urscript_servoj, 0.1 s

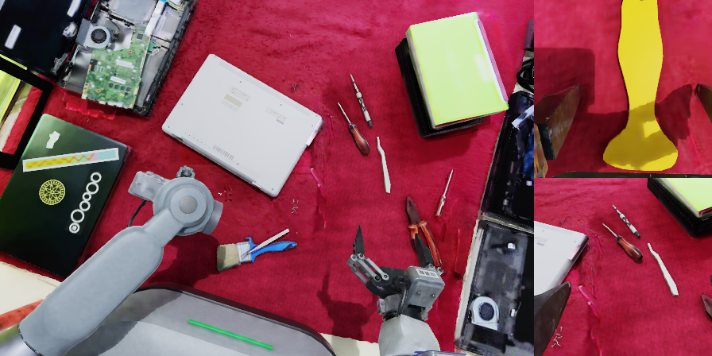R joints -115 73 29 124 12 -14 3, 299 -214 234, 81 11 -58, 14 -99 0, 101. L joints 74 -78 -5 -88 -79 -23 -79, 253 243 11, 5 37 -93, 99 -12 0, 84. Camera 271 2 758, 11 3 -99, 28 -96 0
servoj([-2.0133, 1.2686, 0.4998, 2.1591, 0.2095, -0.2381, 0.0464]) # right
rq_move(0) # right
servoj([1.2844, -1.3554, -0.0860, -1.5400, -1.3781, -0.4091, -1.3806]) # left
rq_move(44) # left

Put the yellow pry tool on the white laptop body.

servoj([1.2833, -1.3576, -0.0848, -1.5361, -1.3781, -0.4103, -1.3773]) # left
rq_move(144) # left
